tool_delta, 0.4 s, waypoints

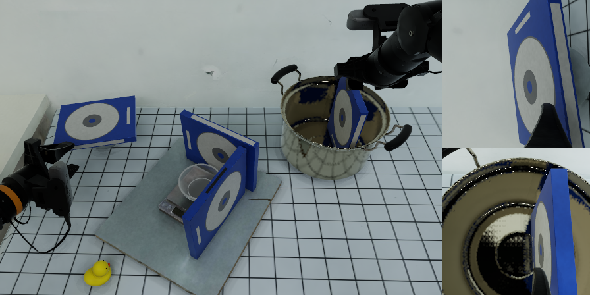R 246 405 514, -1 82 57, 100 0 1, 44. L -320 527 451, 35 34 87, -7 94 -34, 44. Camera 620, -2 75 67, 100 3 0

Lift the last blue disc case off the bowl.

R500500500500500500501 L487499506504501508501
